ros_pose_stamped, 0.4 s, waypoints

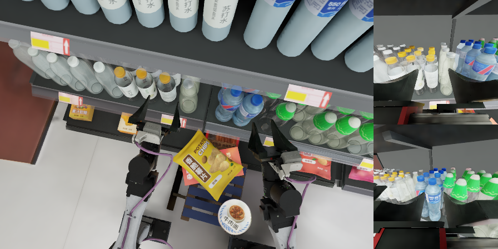R 431 -65 559, 88 33 34, 36 -93 -3, 51. L 439 236 536, 94 -1 33, -2 -100 0, 87. Camera 218 113 1262, 23 5 -97, 22 -97 0
right_pose: {position: {x: 0.4306, y: -0.0653, z: 0.5588}, orientation: {x: -0.566, y: -0.095, z: -0.804, w: 0.158}}
right_gripper: {position: 0.0510}
left_pose: {position: {x: 0.4392, y: 0.2362, z: 0.5357}, orientation: {x: 0.579, y: -0.004, z: 0.816, w: 0.007}}
left_gripper: {position: 0.0867}

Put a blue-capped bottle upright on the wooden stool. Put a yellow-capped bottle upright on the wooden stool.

right_pose: {position: {x: 0.4338, y: -0.0617, z: 0.5719}, orientation: {x: -0.551, y: -0.097, z: -0.816, w: 0.145}}
right_gripper: {position: 0.0502}
left_pose: {position: {x: 0.4477, y: 0.2440, z: 0.5443}, orientation: {x: 0.573, y: -0.007, z: 0.820, w: 0.007}}
left_gripper: {position: 0.0870}
